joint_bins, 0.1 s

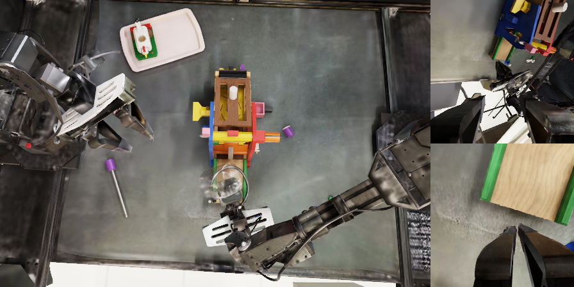R joints 32 39 -14 -27 72 112, -180 -5 33, 39 16 -91, 34 -94 -2, 0. L joints -6 -35 31 169 -58 65, -78 174 283, -24 -59 -77, 40 -79 47, 45. Camera -225 26 863, 25 2 -97, 5 -100 0

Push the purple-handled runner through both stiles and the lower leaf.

128 128 128 128 128 128 0 127 128 134 129 128 127 185
